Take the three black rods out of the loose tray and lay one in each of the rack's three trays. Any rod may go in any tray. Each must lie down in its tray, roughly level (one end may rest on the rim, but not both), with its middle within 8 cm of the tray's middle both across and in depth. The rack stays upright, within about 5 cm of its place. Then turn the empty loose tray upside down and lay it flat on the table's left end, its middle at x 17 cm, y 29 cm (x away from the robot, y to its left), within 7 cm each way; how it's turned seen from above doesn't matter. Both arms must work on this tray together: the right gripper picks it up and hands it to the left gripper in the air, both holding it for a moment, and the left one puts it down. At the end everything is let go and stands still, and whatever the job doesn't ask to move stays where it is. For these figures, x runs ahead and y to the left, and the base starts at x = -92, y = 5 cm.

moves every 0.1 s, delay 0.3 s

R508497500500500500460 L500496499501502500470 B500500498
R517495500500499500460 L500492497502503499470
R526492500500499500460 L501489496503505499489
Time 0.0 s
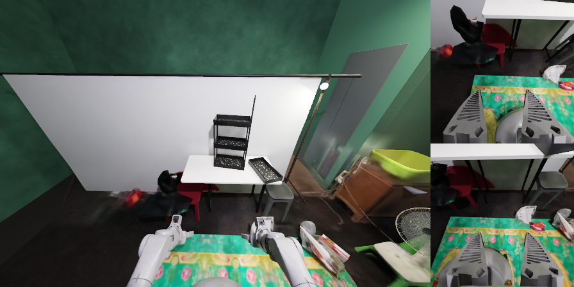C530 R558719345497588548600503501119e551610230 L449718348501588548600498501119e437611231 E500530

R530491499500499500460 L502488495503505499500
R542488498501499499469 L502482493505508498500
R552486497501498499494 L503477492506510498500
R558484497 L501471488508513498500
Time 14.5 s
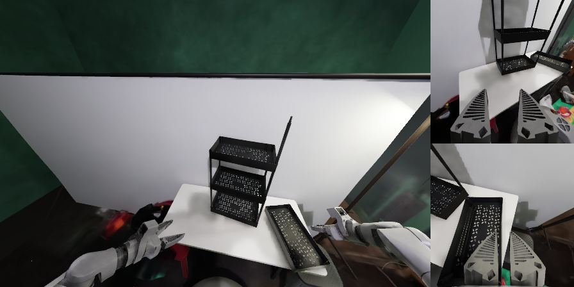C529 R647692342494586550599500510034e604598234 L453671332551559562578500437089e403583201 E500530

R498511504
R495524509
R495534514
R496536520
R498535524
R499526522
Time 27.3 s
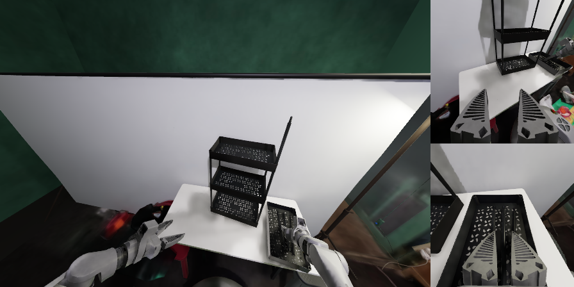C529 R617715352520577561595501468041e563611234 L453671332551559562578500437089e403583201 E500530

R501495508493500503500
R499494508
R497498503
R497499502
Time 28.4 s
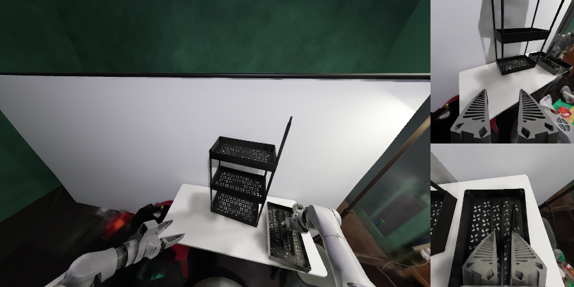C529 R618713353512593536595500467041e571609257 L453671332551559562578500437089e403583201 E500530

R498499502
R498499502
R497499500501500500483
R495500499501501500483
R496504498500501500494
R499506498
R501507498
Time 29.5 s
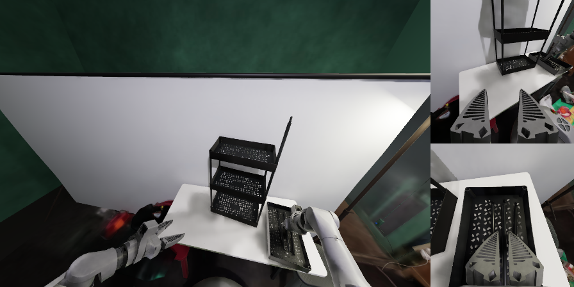C529 R617716352512593536594501467024e570609256 L453671332551559562578500437089e403583201 E500530

R501499502
R501499502
R501499502
R501499502
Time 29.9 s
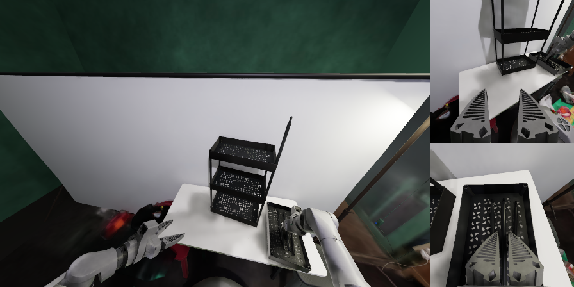C529 R617717352512593536594501467024e570609257 L453671332551559562578500437089e403583201 E500530

R501499502
R501499502
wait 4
R500499500500500500484
R500500500500500500484
R500500500
R500499500
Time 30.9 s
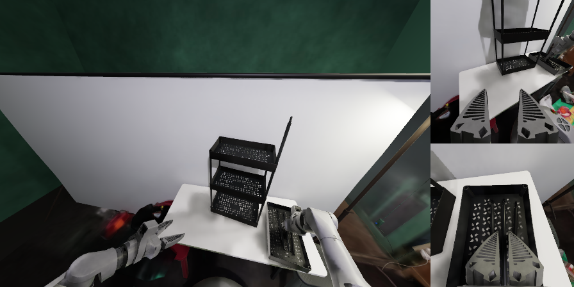C529 R617717352512593536594501467018e570609257 L453671332551559562578500437089e403583201 E500530

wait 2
R500494499
R500490499
R500482496503500499500
R501474493506500498500
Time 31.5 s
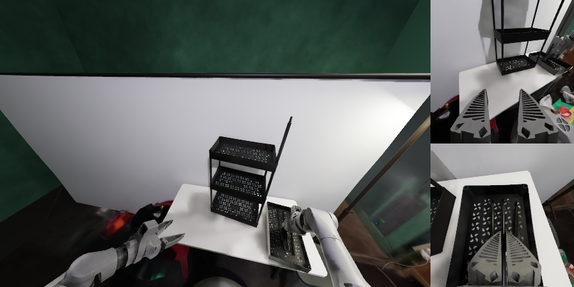C529 R617717353512592536594501467011e570609256 L453671332551559562578500437089e403583201 E500530

R499469490509500498500
R499467489510501497500
R499476490508501497500
R498485492506500498500
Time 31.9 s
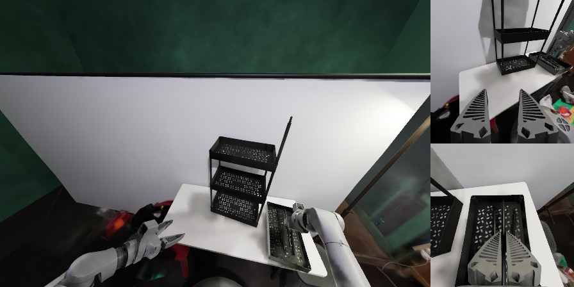C529 R617708354514590541595500468011e569610252 L453671332551559562578500437089e403583201 E500530

R500494494503500499500
R500500495
R500501497
hold
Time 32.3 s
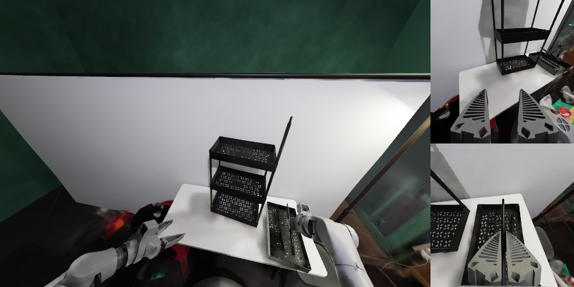C529 R617697352518584552595500468011e565611238 L453671332551559562578500437089e403583201 E500530

hold
hold
hold
hold
hold
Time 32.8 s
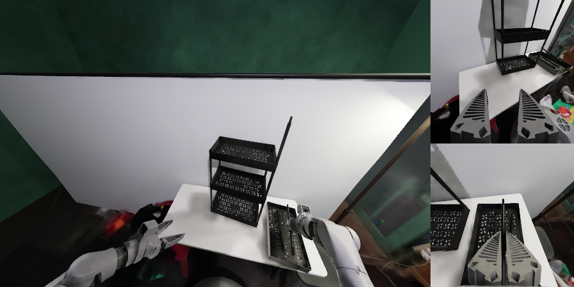C529 R617697351518583552595500468011e565611236 L453671332551559562578500437089e403583201 E500530

R498496496501499500500
R496492491501497500500
R490485479501492501500
R486479469502489501500
R481471458501484500500
R476465453501480500500
R472461454501477499500
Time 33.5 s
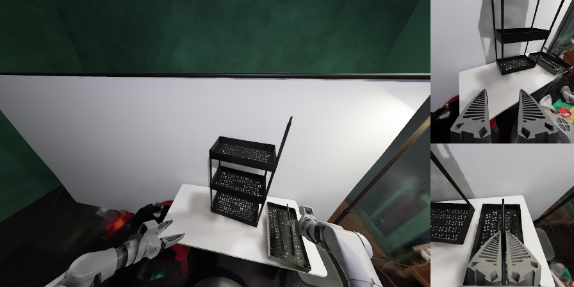C529 R614692346513582556597502474011e568610228 L453671332551559562578500437089e403583201 E500530

R468459459501475499500
R462456468501475499500
R459454475502475498500
R455453484503476498500
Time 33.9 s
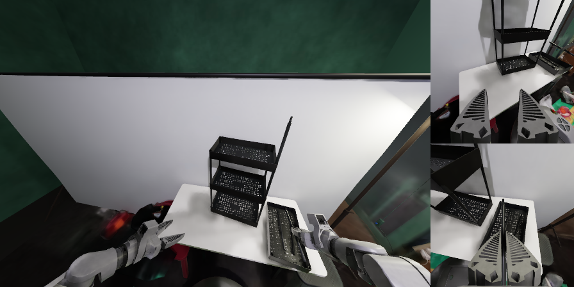C529 R605678333499580560600503498011e578603207 L453671332551559562578500437089e403583201 E500530

R454454490503477498500
R453453497505478497500e530478497
R453452502506479497500e528482504
R453453505506479497500
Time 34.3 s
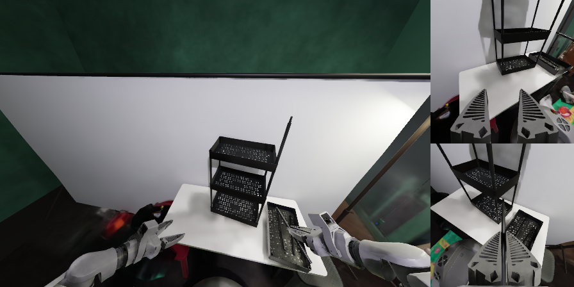C529 R587655324478577559593499536011e593589194 L453671332551559562578500437089e403583201 E500530

R454452508507480496500
R455451513508482496500
R457450515509483496500
R459449519509483496500
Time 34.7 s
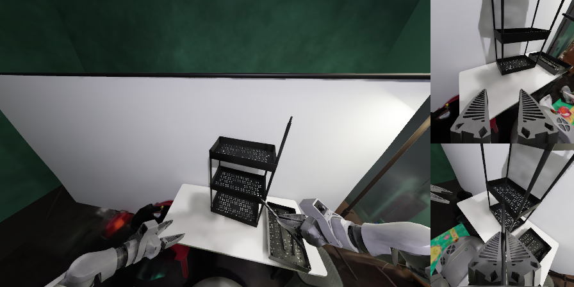C529 R569635325464574558579491561011e604583196 L453671332551559562578500437089e403583201 E500530

R459448520509484496500
R463446523511485495500
R463446524511485494500
R465446526511486494500e525477573
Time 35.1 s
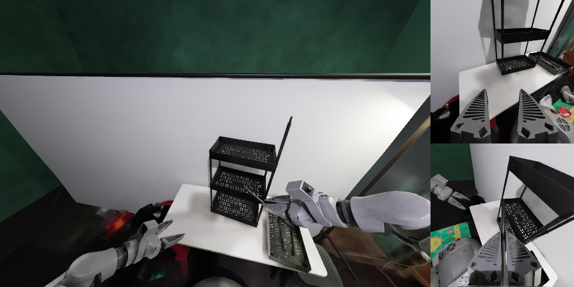C529 R551616331454569556562480576011e613583212 L453671332551559562578500437089e403583201 E500530

R469442531513487493500e524464570
R475443536514489492500
R478441540515489492500
R486446542514492491500
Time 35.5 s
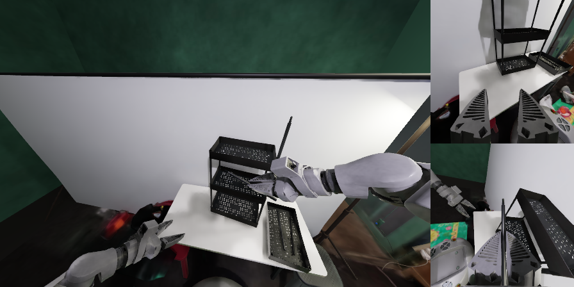C529 R535596339446565554543466584011e623577239 L453671332551559562578500437089e403583201 E500530

R493451544513495491500
R502461546512498491500
R510467547512501490500e493484540
R514477553511503489500e483510550
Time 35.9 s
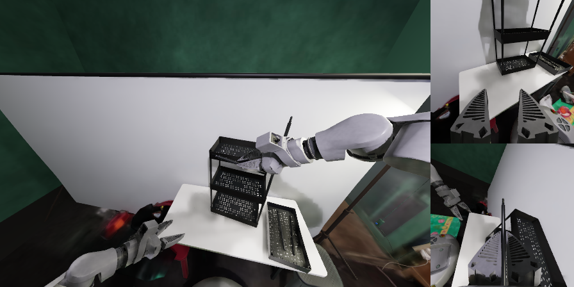C529 R524579351444563554526451583011e629558261 L453671332551559562578500437089e403583201 E500530

R510485554509504490500e479512549
R511499552507506491500
R515514551504507491500
R513518541502506492500
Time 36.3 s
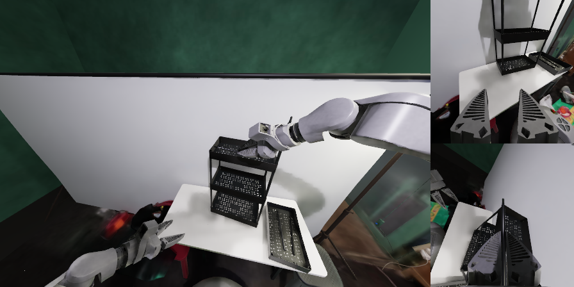C529 R528576366453565560519441578011e628550272 L453671332551559562578500437089e403583201 E500530

R510515534502506494500
R507513526501504496500
R506510520501503497500
R505508516501503497500
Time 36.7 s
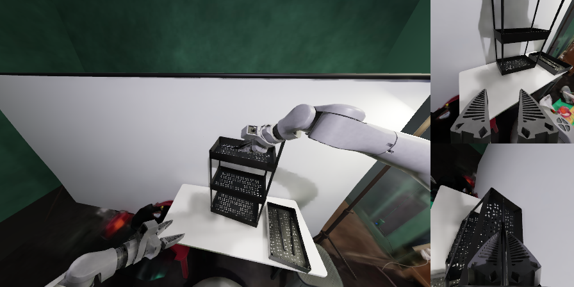C529 R534584387469567567517434573011e620554286 L453671332551559562578500437089e403583201 E500530

R505507513500503498500
R505503511
R505503509501502499500
R503503508
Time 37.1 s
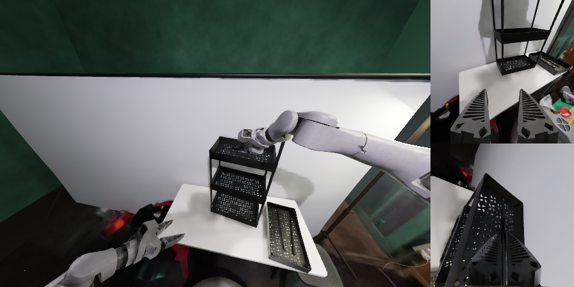C529 R536590394474568569517433573011e617555290 L453671332551559562578500437089e403583201 E500530

R504504507500501498500
R504501505
R502497503
R502498502
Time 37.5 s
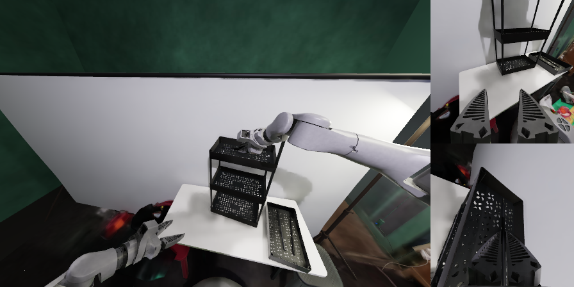C529 R536592397476568569518433572010e616556291 L453671332551559562578500437089e403583201 E500530

R503500501
R503500501
R503500501
R503500501
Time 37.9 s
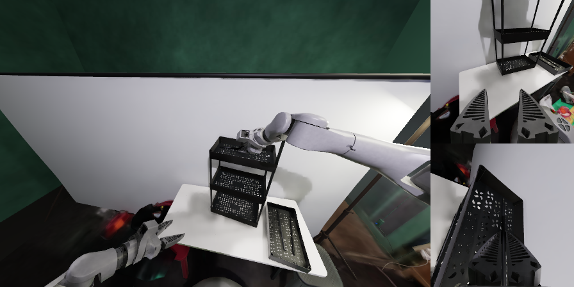C529 R536592397477568569517433572010e615556291 L453671332551559562578500437089e403583201 E500530

R503500501
R503500501
R503500501
R502499501
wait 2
R501500500500501500511
R501500500500501500511
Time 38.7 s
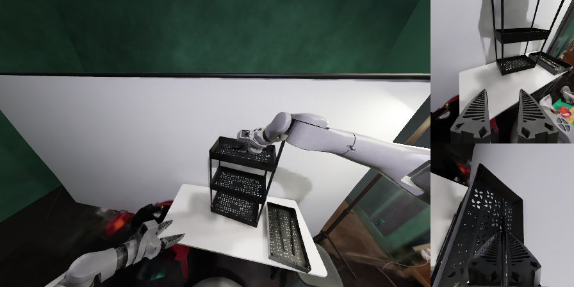C529 R537592397477568569517433572010e615556291 L453671332551559562578500437089e403583201 E500530

R499499500500500500508
hold
hold
hold
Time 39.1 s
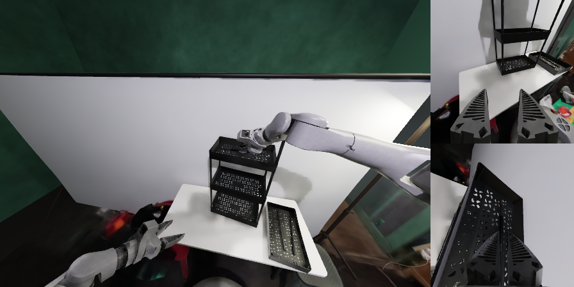C529 R537592397478568569518433572020e615556292 L453671332551559562578500437089e403583201 E500530

hold
R498496496501499501500
R497491493501498502500
R492485483500497505500
R489479476499496506500
R485477465498494508500
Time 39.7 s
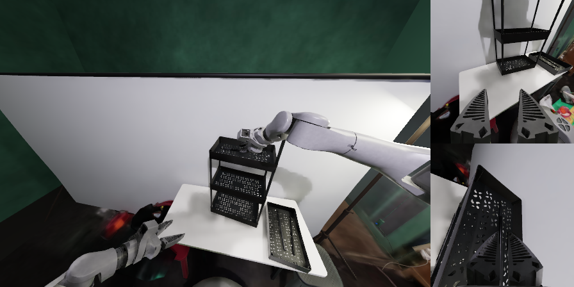C529 R537590397476568570518432571020e616555291 L453671332551559562578500437089e403583201 E500530

R481474456497492511500
R483487453496494511500
R486499455494496510500
R489514457492497509500
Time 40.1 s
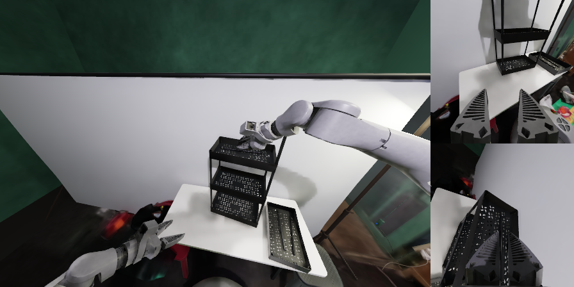C529 R531578386464565567520435573020e620554286 L453671332551559562578500437089e403583201 E500530

R493522460491499508500
R500539460488503507500
R505549462487505506500
R513563464485507505500
